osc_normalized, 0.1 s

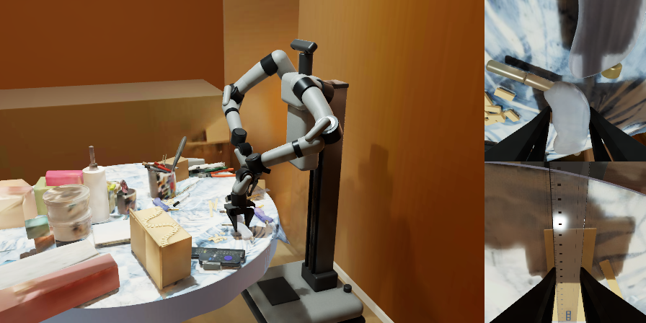R 271 62 17, -1 -1 -100, -20 98 -1, 27. L 406 359 22, -2 15 -99, -100 -2 2, 41. Camera 908 1767 825, -32 -88 -34, -94 34 0

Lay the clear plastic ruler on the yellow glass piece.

[0.000, 0.000, 0.000, 0.000, 0.000, 0.000, 1.00, 0.000, 0.000, 0.000, 0.000, 0.000, 0.000, 1.00]
